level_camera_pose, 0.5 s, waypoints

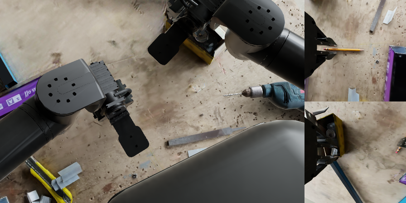R 64 822 351, -16 95 27, -72 -30 62, 26. L -89 879 151, 0 100 0, -86 0 -52, 18. Camera 898, 0 98 19, 100 0 0
R516706338484595527428470562026 L478720288500600500414500448018

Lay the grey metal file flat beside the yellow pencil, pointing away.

R516706338485595527428470562041 L478720287500600500414500448022
